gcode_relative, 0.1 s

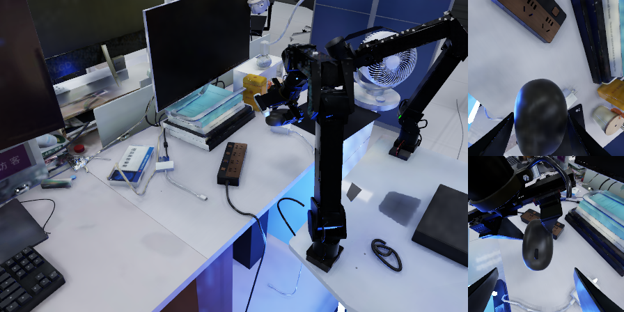R 295 -68 191, 39 79 -48, 89 -45 -1, 88. L 325 17 154, 34 -12 -93, 84 -41 36, 60. Camera -193 900 742, 50 -63 -59, -78 -63 1

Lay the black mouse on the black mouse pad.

T2 G91 G1 X0.3 Y0.0 Z-0.5 A0.0 B0.0 C0.0 S19.1
